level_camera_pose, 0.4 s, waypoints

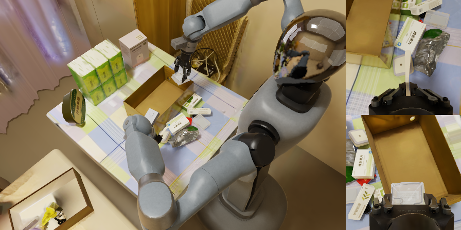R 35 987 858, -19 97 -12, -53 1 85, 64. L -69 1048 532, 19 93 32, 86 0 -51, 9. Camera 1170, 0 84 54, 100 0 0
R509747464481597488447501585064 L483762383519593532586500449009

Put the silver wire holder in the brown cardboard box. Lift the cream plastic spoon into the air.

R497748468484597485435501576023 L506754408532586540579499438000
